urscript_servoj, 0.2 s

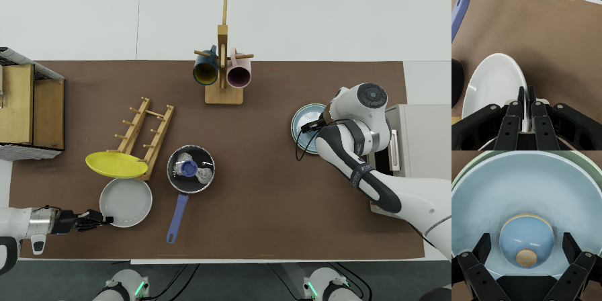R joints -18 27 24 -105 -14 130 -1, 635 -359 27, -1 -1 -100, 26 -97 0, 88. L joints -52 -78 88 -155 34 107 141, 295 416 65, -10 -74 -66, -53 60 -59, 8. Camera 453 -2 879, 11 0 -99, -1 -100 0
servoj([-0.3085, 0.4787, 0.4176, -1.8407, -0.2513, 2.2703, -0.0108]) # right
rq_move(0) # right
servoj([-0.9144, -1.3616, 1.5404, -2.6972, 0.5867, 1.8758, 2.4608]) # left
rq_move(231) # left

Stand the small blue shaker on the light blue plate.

servoj([-0.3110, 0.4720, 0.4185, -1.8482, -0.2494, 2.2705, -0.0120]) # right
servoj([-0.9634, -1.3567, 1.6038, -2.6553, 0.6181, 1.9053, 2.4826]) # left
rq_move(255) # left
